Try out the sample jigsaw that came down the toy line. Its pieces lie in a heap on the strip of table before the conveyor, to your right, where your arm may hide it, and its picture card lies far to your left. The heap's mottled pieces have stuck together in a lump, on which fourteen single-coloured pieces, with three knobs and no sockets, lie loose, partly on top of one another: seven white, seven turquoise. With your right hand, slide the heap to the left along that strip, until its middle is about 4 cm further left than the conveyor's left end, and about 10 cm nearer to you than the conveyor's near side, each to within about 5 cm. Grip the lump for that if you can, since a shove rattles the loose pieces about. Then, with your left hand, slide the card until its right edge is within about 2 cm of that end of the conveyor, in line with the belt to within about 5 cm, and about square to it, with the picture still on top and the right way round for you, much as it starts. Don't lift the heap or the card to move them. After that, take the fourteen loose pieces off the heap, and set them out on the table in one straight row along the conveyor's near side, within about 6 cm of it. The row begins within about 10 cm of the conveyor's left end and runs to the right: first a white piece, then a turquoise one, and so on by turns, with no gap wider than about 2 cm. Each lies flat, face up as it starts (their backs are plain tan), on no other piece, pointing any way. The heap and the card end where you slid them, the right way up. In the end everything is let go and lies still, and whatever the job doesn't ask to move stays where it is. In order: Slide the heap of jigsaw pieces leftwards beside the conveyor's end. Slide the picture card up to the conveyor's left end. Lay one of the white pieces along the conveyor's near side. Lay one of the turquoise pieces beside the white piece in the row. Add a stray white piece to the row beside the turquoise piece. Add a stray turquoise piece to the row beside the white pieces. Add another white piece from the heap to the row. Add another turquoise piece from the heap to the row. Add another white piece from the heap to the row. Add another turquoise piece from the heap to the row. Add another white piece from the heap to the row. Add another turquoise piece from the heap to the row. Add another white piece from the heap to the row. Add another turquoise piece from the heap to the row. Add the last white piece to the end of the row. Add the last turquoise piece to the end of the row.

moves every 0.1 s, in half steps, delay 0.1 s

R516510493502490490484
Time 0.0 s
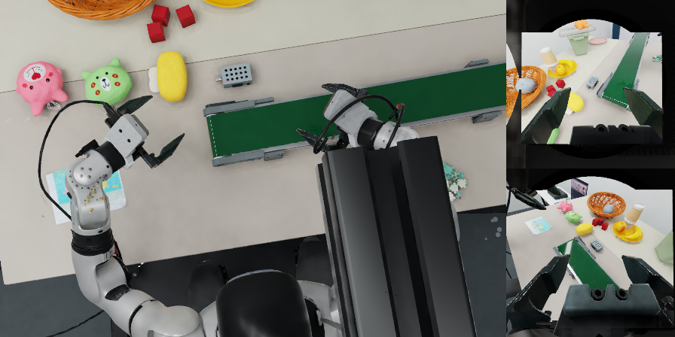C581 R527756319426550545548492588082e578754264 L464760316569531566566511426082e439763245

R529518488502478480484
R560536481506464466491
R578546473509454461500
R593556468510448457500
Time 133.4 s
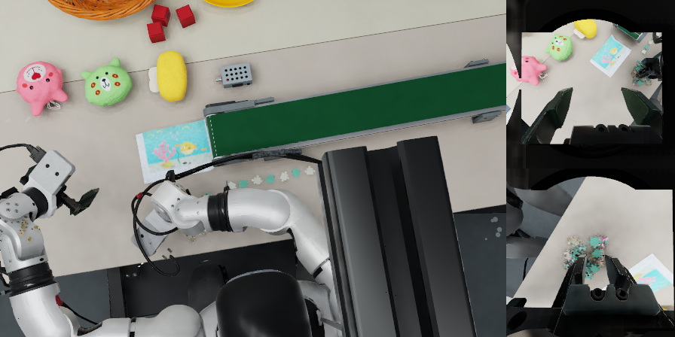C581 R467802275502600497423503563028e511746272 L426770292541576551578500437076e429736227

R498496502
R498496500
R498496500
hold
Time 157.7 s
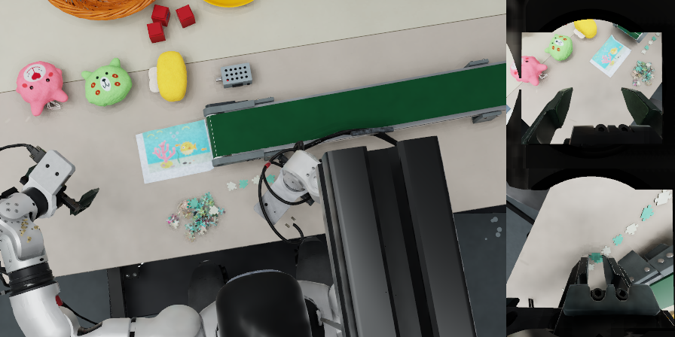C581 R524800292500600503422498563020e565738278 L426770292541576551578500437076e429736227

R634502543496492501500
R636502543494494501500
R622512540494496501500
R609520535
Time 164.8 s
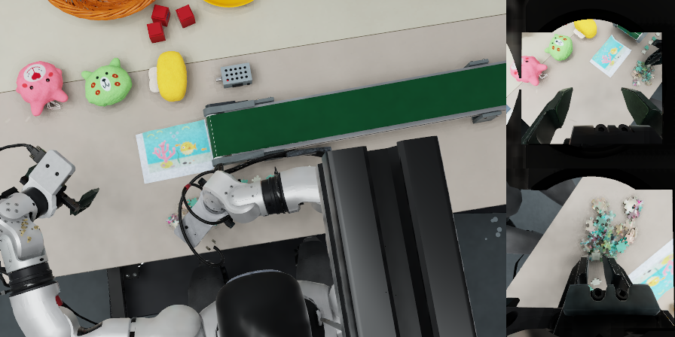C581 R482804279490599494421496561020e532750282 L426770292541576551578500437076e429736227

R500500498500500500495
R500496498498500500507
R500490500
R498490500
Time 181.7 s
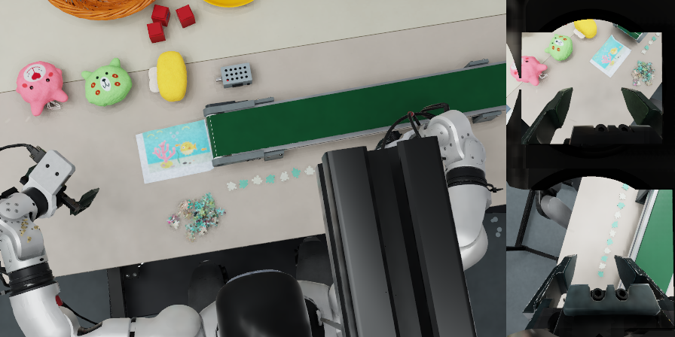C581 R561782297463591480455501589059e579730264 L426770292541576551578500437076e429736227

hold
hold
hold
hold
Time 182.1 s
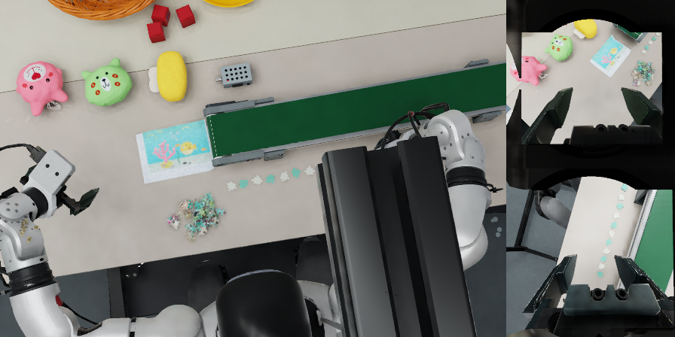C581 R561782297463591480455501589059e579730264 L426770292541576551578500437076e429736227

hold
hold
hold
hold
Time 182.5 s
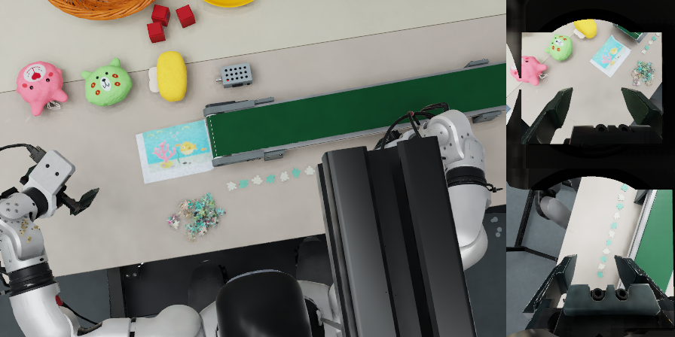C581 R561782297463591480455501589059e579730264 L426770292541576551578500437076e429736227

hold
hold
hold
hold
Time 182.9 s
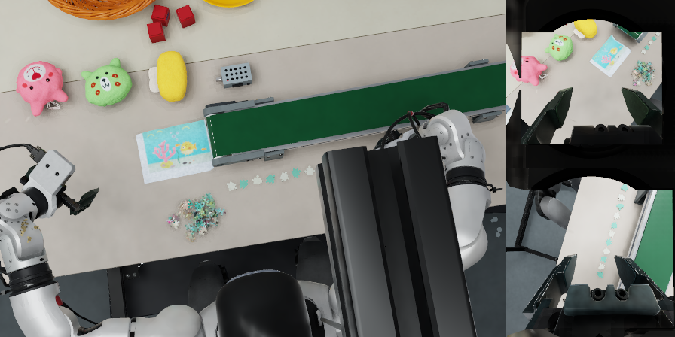C581 R561782297463591480455501589059e579731264 L426770292541576551578500437076e429736227

done
